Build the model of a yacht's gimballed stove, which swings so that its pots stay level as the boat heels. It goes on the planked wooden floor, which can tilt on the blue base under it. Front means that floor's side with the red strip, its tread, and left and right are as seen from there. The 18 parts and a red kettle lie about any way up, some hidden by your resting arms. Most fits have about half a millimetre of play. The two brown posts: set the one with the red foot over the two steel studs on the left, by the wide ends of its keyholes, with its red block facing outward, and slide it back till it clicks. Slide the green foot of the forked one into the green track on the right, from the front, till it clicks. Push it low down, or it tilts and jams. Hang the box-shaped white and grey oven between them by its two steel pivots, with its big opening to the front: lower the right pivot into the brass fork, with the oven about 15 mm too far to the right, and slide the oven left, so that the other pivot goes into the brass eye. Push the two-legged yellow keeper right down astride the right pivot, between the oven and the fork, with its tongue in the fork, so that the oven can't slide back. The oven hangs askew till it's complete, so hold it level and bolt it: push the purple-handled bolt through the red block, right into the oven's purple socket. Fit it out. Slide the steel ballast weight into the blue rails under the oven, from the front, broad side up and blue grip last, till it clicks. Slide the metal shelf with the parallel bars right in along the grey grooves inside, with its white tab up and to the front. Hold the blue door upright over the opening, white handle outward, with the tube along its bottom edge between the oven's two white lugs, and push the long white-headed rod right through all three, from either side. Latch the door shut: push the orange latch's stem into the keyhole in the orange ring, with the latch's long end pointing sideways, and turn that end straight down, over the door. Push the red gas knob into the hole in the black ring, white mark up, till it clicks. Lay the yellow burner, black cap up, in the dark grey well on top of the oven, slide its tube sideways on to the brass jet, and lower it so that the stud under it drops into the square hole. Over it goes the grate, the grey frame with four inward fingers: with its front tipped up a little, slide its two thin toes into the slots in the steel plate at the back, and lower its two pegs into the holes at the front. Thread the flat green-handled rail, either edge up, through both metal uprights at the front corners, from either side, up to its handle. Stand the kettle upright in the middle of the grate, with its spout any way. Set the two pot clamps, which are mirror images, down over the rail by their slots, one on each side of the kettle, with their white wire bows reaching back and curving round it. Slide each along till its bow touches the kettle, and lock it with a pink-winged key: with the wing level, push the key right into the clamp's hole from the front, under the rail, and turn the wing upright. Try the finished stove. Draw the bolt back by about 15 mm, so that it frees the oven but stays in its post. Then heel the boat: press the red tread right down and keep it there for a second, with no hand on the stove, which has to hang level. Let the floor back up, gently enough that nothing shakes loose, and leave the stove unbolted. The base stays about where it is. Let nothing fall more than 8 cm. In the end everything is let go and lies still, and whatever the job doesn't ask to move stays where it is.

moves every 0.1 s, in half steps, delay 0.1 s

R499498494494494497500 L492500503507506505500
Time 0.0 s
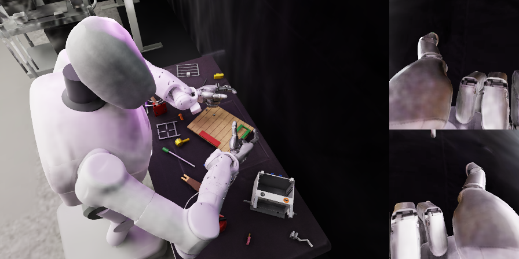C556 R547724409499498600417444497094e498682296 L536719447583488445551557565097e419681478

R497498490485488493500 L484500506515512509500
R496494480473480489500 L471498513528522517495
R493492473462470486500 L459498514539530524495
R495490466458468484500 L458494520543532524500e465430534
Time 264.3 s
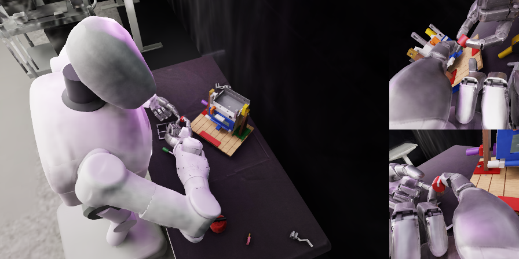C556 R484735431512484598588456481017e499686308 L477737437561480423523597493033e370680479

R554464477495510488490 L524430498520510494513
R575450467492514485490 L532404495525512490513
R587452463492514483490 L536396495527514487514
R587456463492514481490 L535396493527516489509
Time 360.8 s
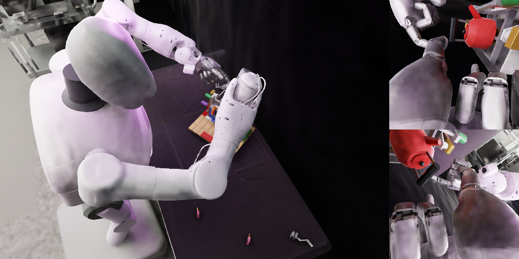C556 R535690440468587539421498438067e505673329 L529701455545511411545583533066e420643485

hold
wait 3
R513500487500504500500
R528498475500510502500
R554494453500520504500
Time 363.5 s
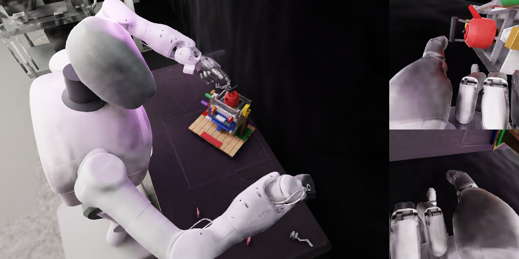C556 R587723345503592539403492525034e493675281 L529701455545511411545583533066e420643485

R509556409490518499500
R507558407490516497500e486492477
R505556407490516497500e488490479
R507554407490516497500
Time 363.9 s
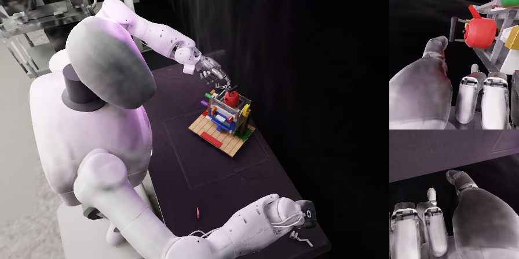C556 R589735326508595531407496537034e489675276 L529701455545511411545583533066e420643485

R505558407490516499500
R503542431492512499500
R502526456494508499500
R502512480
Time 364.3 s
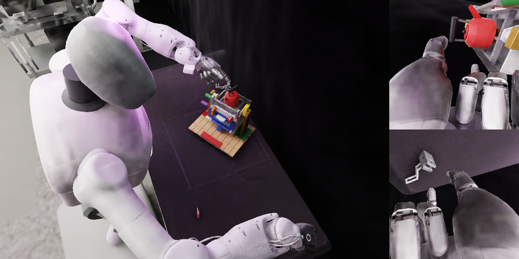C556 R590745309512596524411500546034e488675275 L529701455545511411545583533066e420643485

R499504494
hold
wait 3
R504520504
R509542505502498500500
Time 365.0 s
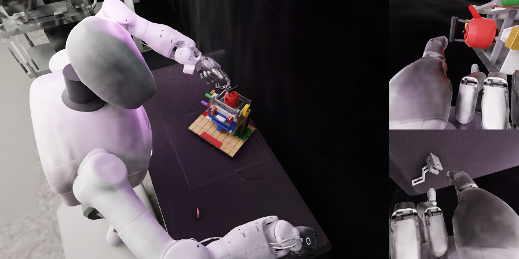C556 R590747307513596523412500548034e488676275 L529701455545511411545583533066e420643485

R505546510502498500492
R503540508500500500492
R503530506
R502520504
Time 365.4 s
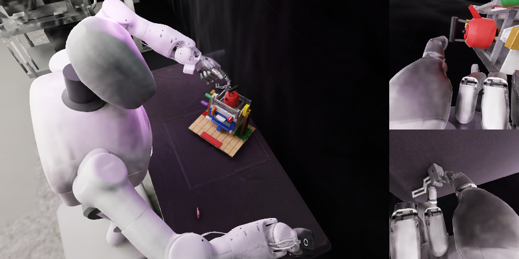C556 R591755308513596524412500547026e489680279 L529701455545511411545583533066e420643485

R500510502
hold
hold
hold
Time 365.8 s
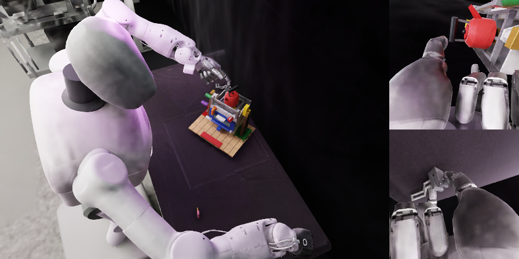C556 R592757309513596524412500547026e490681281 L529701455545511411545583533066e420643485

hold
R500500500500500500482
R500500500500500500482
R500500500500500500495
R500500500500500500495
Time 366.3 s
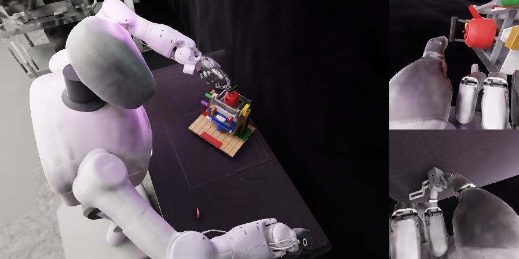C556 R592757309513596524412500547015e490681281 L529701455545511411545583533066e420643485

R500500500500500500495
R500494500
R500490500
R502480500
R502472500
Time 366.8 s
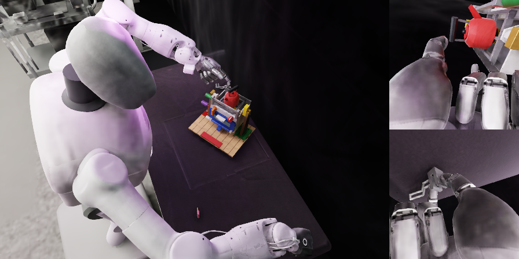C556 R591756309513596524412500547015e490680280 L529701455545511411545583533066e420643485

R500464498
R500460498
R502474498
R502492500
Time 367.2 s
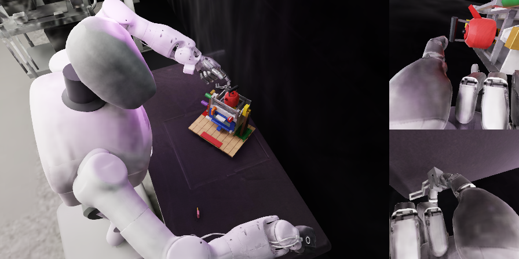C556 R592749309513596524412500547015e489678277 L529701455545511411545583533066e420643485

hold
hold
R487496513504502504490 L484494498502502498500
R474492527509506509490 L469488495504504496500
R453488551514512517490 L441476494507506491489
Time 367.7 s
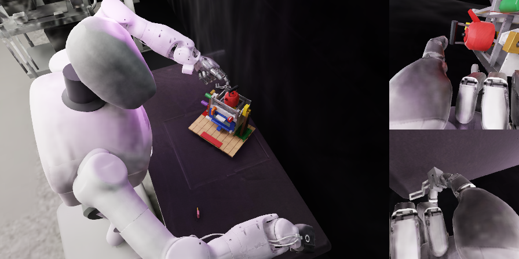C556 R590748311511596526412497548015e488677276 L527700454544511411547582533066e417643486

R434484571518516522490 L416468488511508489489
R429484577520516524490 L408482489513510487495
R429482575522518524490 L408496487513512485500
R429482577522518524490 L416528488511510487500
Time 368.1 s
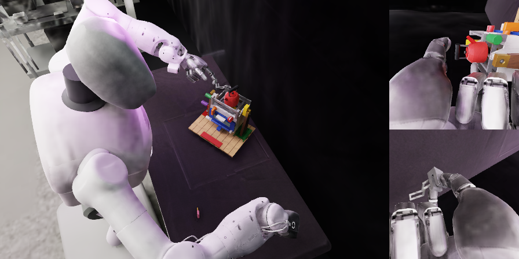C556 R576745326499592538420476555015e487674273 L509697451538515409556575535058e402641489

R425476576523522526490e541376512 L427554491511508489500
R414476583525524532490e538380520 L435572492511508491492
R406474585525528534490e531394525 L443578491511508491492
R406472583525530534490e523414526 L445582491509508491490
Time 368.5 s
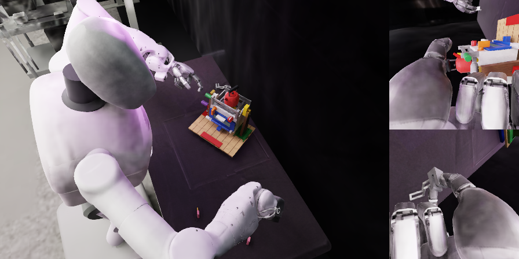C556 R563742343489584553431455557014e492659275 L494708449533520408564567537052e393645490

R415474581523524530490e514446521 L445582491509508491494
R429480579520518524490 L445582489509508493491
R429484579520516524490 L445580489509508493494
R427488579522516524490 L469560471507506493500
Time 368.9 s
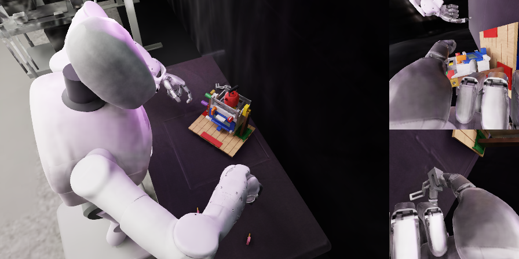C556 R545737360483571569454433558014e496648279 L482726447529525407571560538038e394649490

R429492579522518524490 L495540450504504498500
R429496579522518524490e519498528 L503518466e508520499
R427498579522518524490e521498534 L499504490e488516499
R427500579520516524490
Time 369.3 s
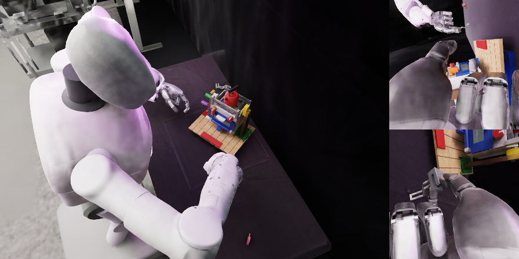C556 R529735378481554582476416549014e499650283 L480733440527526407573557537036e398654490

R427504579521516526490
R427504581522518524490
R425502582522518524490
R425504580521516526490
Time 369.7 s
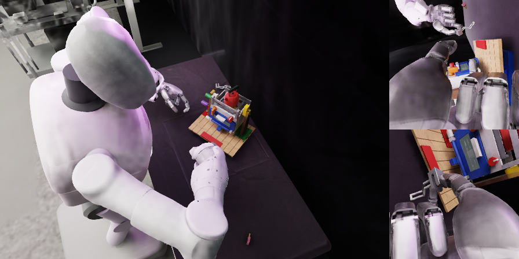C556 R514736395484536592498407536014e502657290 L480733440527526407573558538036e397654490

R425504580521516526490 Le486510499
R425504580522518524490 Le486512499
R425504580522518524490
R425502580523516526490e497564555
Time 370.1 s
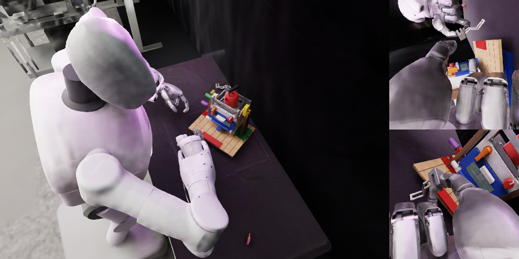C556 R498736412492518598520404519014e503670298 L480733440527527407573558538036e395655490

R425502582523516526490e492566559
R444502562516512519490
R462502540509508511490
R484500520505506506490
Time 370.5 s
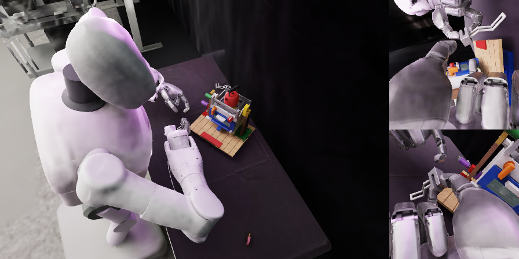C556 R485737426500504600536407504014e501682307 L480733440527526407573557538036e395655490

R494498505 Le492506499
Le492506499
hold
hold
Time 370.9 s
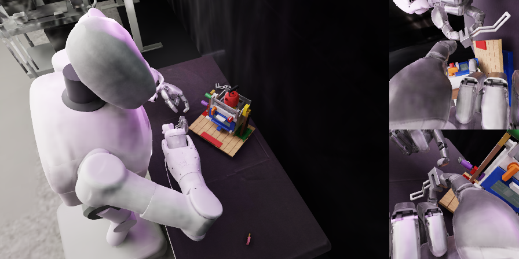C556 R483737428502503600537407502014e500685309 L480733440527527407573558538036e394656490

hold
hold
hold
hold
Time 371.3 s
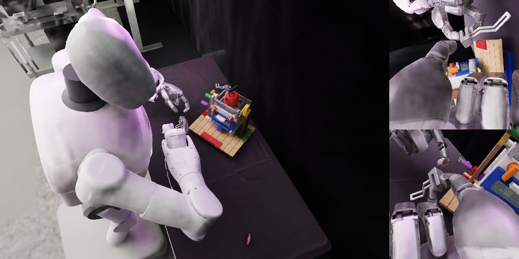C556 R483737428502503600537407502014e500685309 L480733440527526407573557538036e394656490

L503502494
L505504487
L505504487500498498500
L505502489
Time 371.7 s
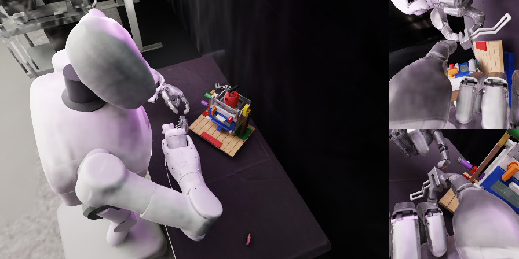C556 R484737428502503600537407502014e500685309 L480733439527527407573557538036e395657490

L505502489
L505502491
L503502492
L503502492e496512498
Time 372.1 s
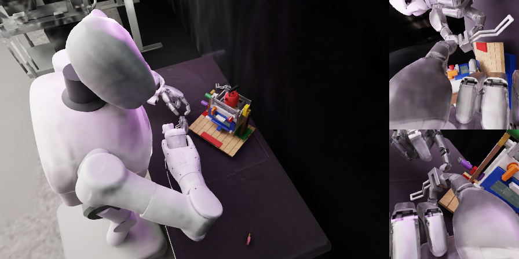C556 R484737428502503600537407502014e500685309 L481734437528526408573557538036e396657490

L503502492e494514499
L501504494
L501502494
L503502494
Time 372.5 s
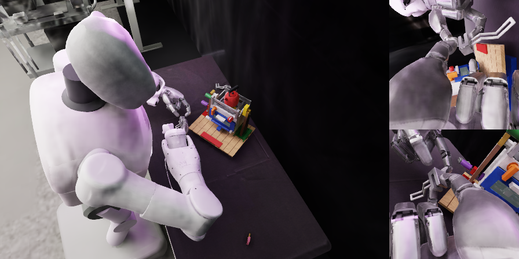C556 R484737428502503600537407502014e500685309 L482734435528526408573557538036e396659490

L502500496
L502500496498500498492
L504502496498500498492
L503502494
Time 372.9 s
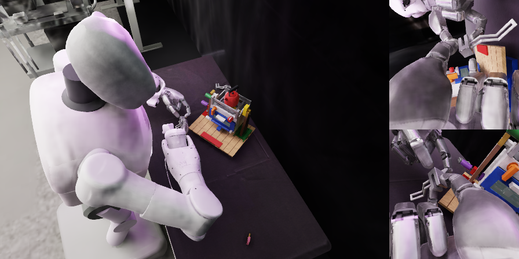C556 R484737428502503600537407502014e500685309 L482735434528525407573557537030e397660490

L503502494
L503502494
L503502494e494510499
L502500496e490510499
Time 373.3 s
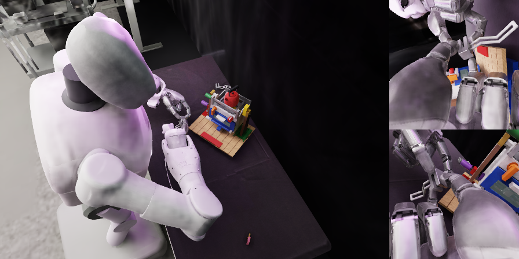C556 R484737428502503600537407502014e500685309 L483735433528525407574557537028e397660489

hold
hold
hold
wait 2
L500500500500500500480
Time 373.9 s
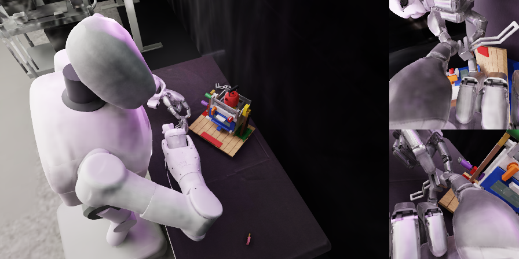C556 R484737428502503600537407502014e500685309 L483735432528525407573557537028e396661489

L500500500500500500480
L500500500500500500493
L500500500500500500493
L500500500500500500493
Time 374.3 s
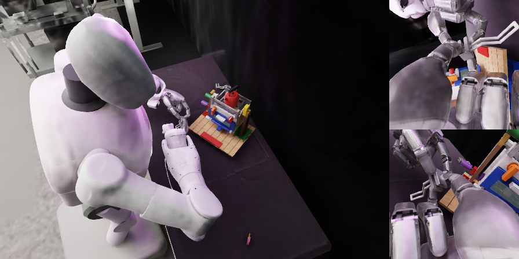C556 R483736428502503600538407502014e500685308 L483735432528525407573557537018e396661489

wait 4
R500500498500500500522
R500500498500500500522
R500500480500500500515
R500500462
R502500454
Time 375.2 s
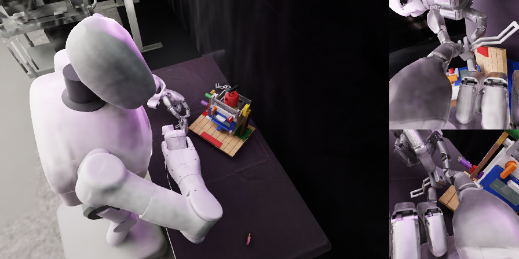C556 R483736425502503600538407502030e500684306 L483735433528525407573557537018e396661489

R500500454
R499500474
R499498492
hold
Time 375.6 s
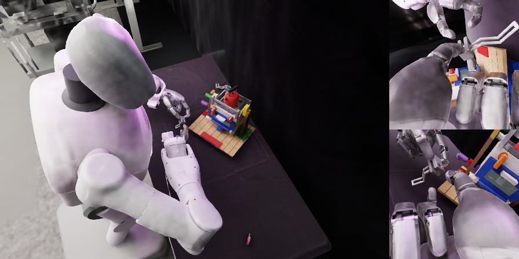C556 R484737418502503600538407502031e499682299 L483735433528525407573557537018e396661489

hold
hold
R512492501510502495500 L506482497504502500490
R524484504519504492500 L510466495506506497490
R550468497532506479500 L517434492509512491490
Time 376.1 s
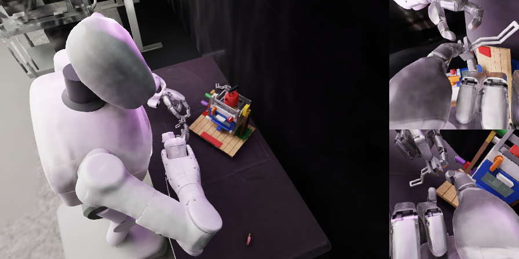C556 R485735418503497600535406497031e499682298 L483733432526526407574556537018e396660490

R572454493543506466500 L523406490513516489490
R567462489533506465507 L525396490513518487490
R553470489521504468507 L525398490513518487490
R543472490513504471514 L527398487515518487490
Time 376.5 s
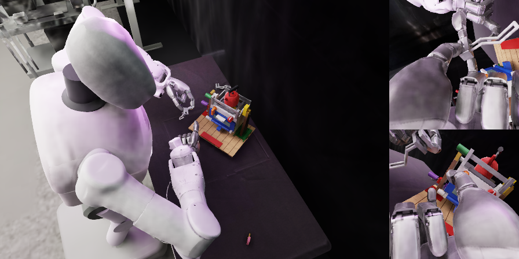C556 R498726417503472596512405472035e498681295 L488713429517532407583546532018e393654490

R537476488509504473511 L527398487515518487490
R537476488509504471514 L525398488515518487490
R541474486507506467510 L527398487515518487490
R545472484505510465512 L539410484524526482490
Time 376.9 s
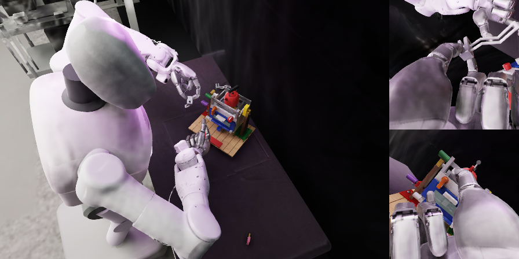C556 R507721415499464593490407465052e498679293 L493691426508541409591535524018e394648490

R546472481503512464508 L550420481534532477490
R546472479498512462510e490504481 L554438481538536474490
R546472479498516462507e486508479 L557454482540536474490
R560468476498524458500 L559458484544534474490
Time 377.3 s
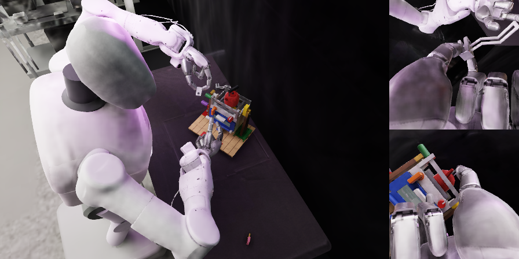C556 R517714411497464593462414466065e497678290 L504676423496562422599514507018e406641489

R572460479497528452500 L559456488546534473490
R582458498498524456500 L562460492546532473490
R588460520500520462500e503526528 L562466494546530475490
R563470526501510474500e497534528 L562504498546526475490
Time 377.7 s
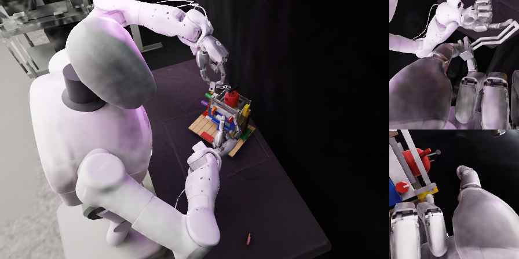C556 R533706409503465594431432477067e497679291 L516668422495586449599496484018e422633482

R535486525501504486500 L562540500546522475490
R516492517501500492500 L556570501542518478490
R503496506 L550586501538516478490
Re485524493 L547596504534514481490
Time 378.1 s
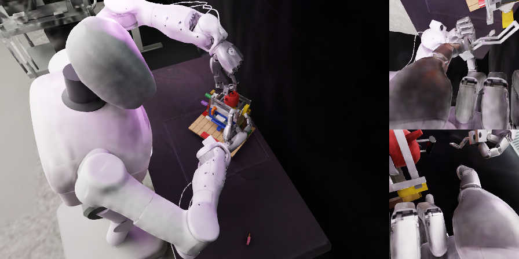C556 R540703413502464593423440478067e497683296 L529678422506598480593487466018e434630475

Re481528492 L547596504532512483490
R500504498 L524584504521508490490
L504572502508504495490
L500540502
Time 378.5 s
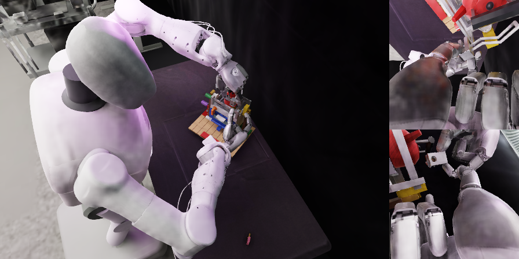C556 R540703413501464593423440478067e496686295 L536697423515599498589485457018e441633470

Re487516495 L500512500
Re490516497
hold
hold
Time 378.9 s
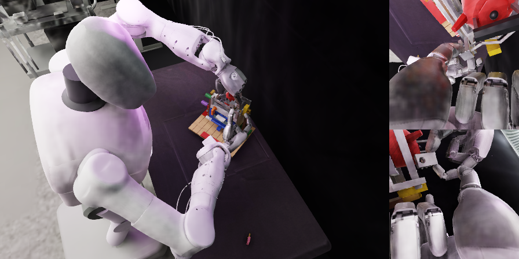C556 R540703413502464593423440478067e495687295 L536701423515599498589485456018e442635470

hold
L502500500502500502490
L502498500
L500500498
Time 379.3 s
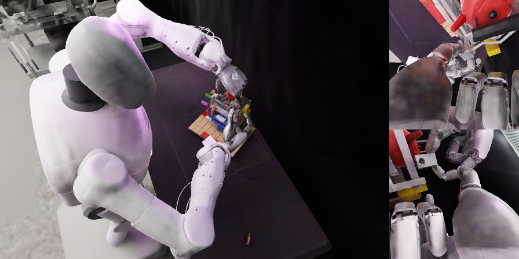C556 R540703413501464593423440478067e494687295 L536701423515599499589486456018e442635470

L500504500
L500506500
L500508500
L500506500
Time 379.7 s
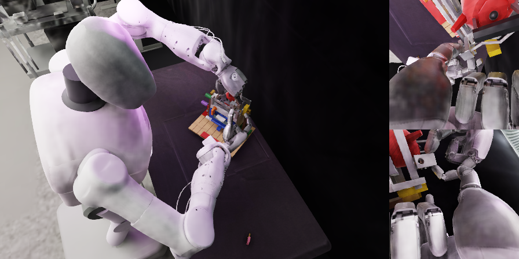C556 R540703413501464593423440478067e494687295 L536701423515599499589486456018e442635470

L500506500
L502508500
L502508500
L500502500
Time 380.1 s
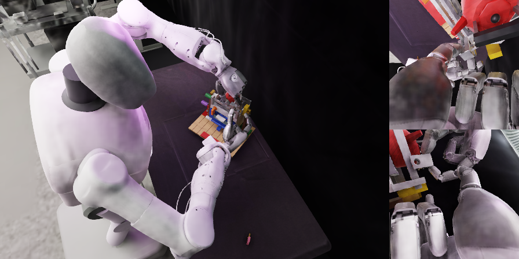C556 R540703413501464593423440478067e494687295 L536703423515599498589486456018e442636470

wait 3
L500504500
L500508500
L500506500
L500504500502498500490
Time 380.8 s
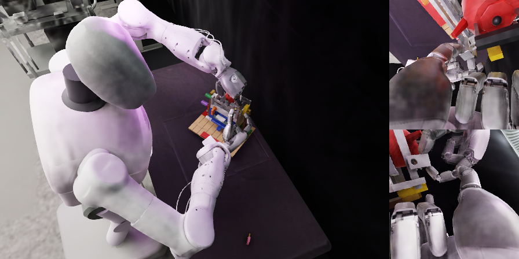C556 R540703413501464593423440478067e494687295 L536704423515599499589486456018e443636470

L500506500
L500506500
L500506500
L500508500
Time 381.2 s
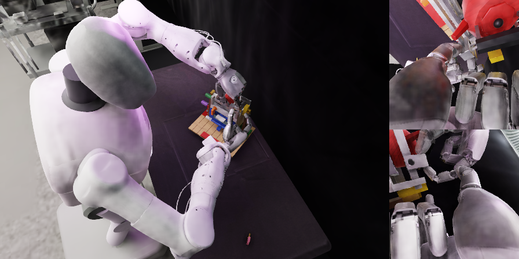C556 R540703413501464593423440478067e494687295 L536705423515599500589487457018e443637470

L500508500
L500506500
L500506500
L498506500
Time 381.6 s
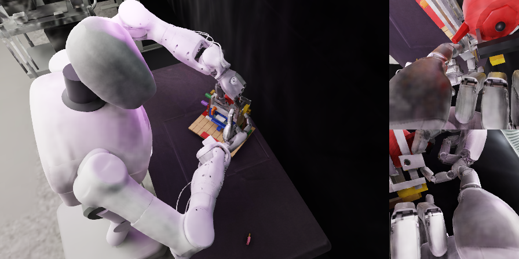C556 R540703413501464593423440478067e494687295 L536706423515599500589487457018e443637470

L498506502
L496504502
L496504502
hold
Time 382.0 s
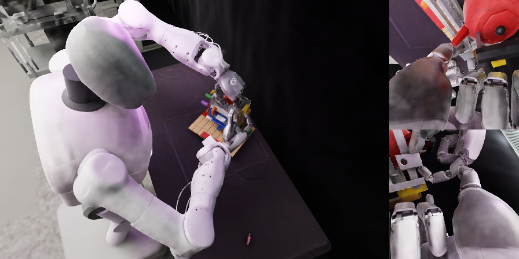C556 R540703413501464593423440478067e494687295 L535707424515599499589486457018e443637470

hold
hold
L500500502500500500514
L502498502500500500513
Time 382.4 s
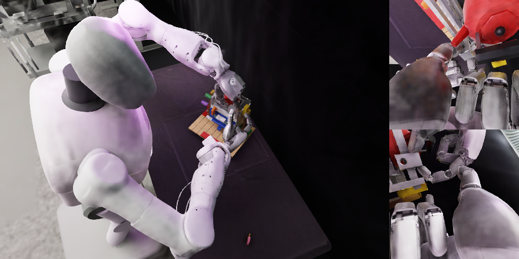C556 R540703413501464593423440478067e494687295 L535707424515599499589486457018e442637470

L495484494500500500508
L487470487
L488462483
L488462483
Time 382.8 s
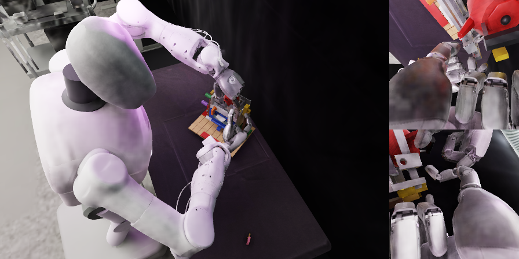C556 R540703413501464593423440478067e494687295 L534703422515599500589487457025e441635471

L493478491
L500492498
hold
hold
